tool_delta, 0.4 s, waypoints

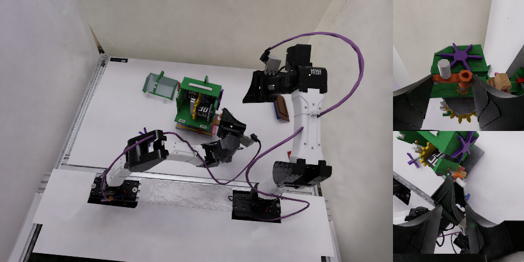R 201 594 446, -53 71 46, 85 42 31, 38. L 135 727 458, 28 3 96, -2 100 -3, 61. Camera 922, 2 88 47, 100 -2 0

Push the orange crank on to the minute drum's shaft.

R499500500499500501501 L496498501501501498459
